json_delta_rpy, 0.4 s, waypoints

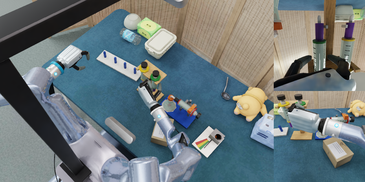R 435 74 168, 98 18 0, -18 98 2, 39, tips 3 69 132, 5 130 140, -7 87 84, -25 86 81, -44 91 80. L 276 380 200, 48 -24 -84, 88 19 44, 32, tips -1 66 136, 1 122 144, 11 83 87, 29 84 82, 48 90 80. Camera -112 -302 1196, 38 34 -86, 67 -74 0

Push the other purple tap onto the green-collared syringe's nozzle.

{"right": {"position": {"x": -13.3, "y": -2.5, "z": 0.0}, "rotation": {"roll": 0.1, "pitch": -0.1, "yaw": 0.0}, "grip": 0.46, "thumb": {"thumb_x": 0.0, "thumb_y": 0.6, "thumb_z": -0.1}, "index": {"index_x": 0.0, "index_y": -0.7, "index_z": -0.2}, "ring": {"ring_x": 0.0, "ring_y": 0.0, "ring_z": 0.2}, "little": {"little_x": 0.0, "little_y": 0.0, "little_z": 0.1}}, "left": {"grip": 0.40, "thumb": {"thumb_x": 0.0, "thumb_y": 0.8, "thumb_z": -0.2}, "index": {"index_x": 0.0, "index_y": -0.8, "index_z": -0.2}, "ring": {"ring_x": 0.0, "ring_y": 0.0, "ring_z": -0.1}, "little": {"little_x": 0.0, "little_y": 0.0, "little_z": 0.1}}}
